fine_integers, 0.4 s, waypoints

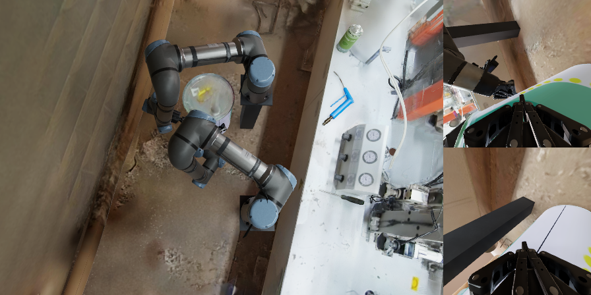R -165 201 -313, 44 63 -64, -76 -13 -64, 0. L -324 192 -287, 89 -25 -37, -25 41 -88, 0. Camera -165 -284 1435, 0 20 -98, 100 2 0
-16487,20124,-31306,-18790,12654,-102,10,-32358,19227,-28676,-9698,18527,-9679,0

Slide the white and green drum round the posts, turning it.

-15667,23137,-30747,-19482,12965,1192,0,-31338,21253,-28366,-9909,18370,-8223,0
